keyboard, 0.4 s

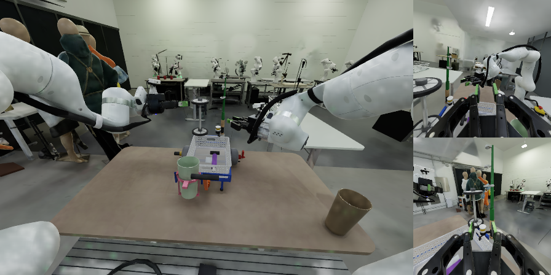R 134 290 744, -71 0 70, 70 2 71, 44. L -84 184 657, 99 -10 -10, -12 -25 -96, 35. Camera 571, 1 47 88, 100 -1 0

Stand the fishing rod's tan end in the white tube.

esc
